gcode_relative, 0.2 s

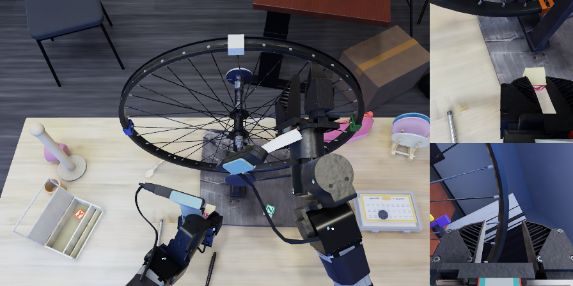R 414 -131 627, 95 4 30, -27 -35 90, 56. L 321 50 135, 74 -30 -60, -31 -95 8, 28. Camera 7 1 1117, 48 3 -88, 2 -100 -3

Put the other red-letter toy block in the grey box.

T1 G91 G1 X0.0 Y0.0 Z0.0 A0.0 B0.0 C0.0 S55.9
T2 G91 G1 X0.8 Y27.8 Z2.0 A0.2 B1.1 C3.5 S24.2
